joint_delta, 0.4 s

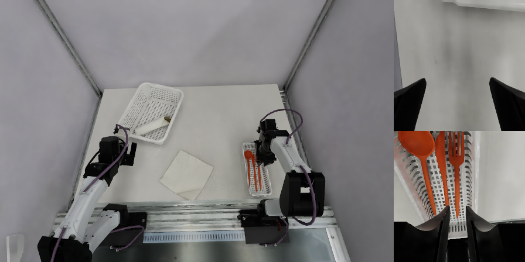R joints -2 83 54 -53 4 2, 230 -323 77, 15 -7 -99, -7 -100 6, 20. L joints -7 53 38 -29 -15 11, 265 324 142, 72 15 -68, -8 -95 -29, 85. Camera -120 -27 983, 51 0 -86, -2 -100 -2

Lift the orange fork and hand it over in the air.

R498517453569499497499
